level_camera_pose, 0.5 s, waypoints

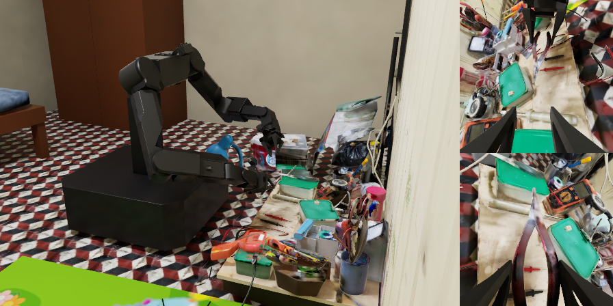R 154 734 1592, 70 50 51, 72 -48 -51, 52. L 197 651 1787, 5 53 -84, -77 56 31, 37. Base. Camera 878, 0 34 94, 100 0 0
R539683648570550551572452449052 L549663697505553416423556531037 B500500500

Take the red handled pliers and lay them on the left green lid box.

R540682650567550554573447458013 L549666692502555417426557536038
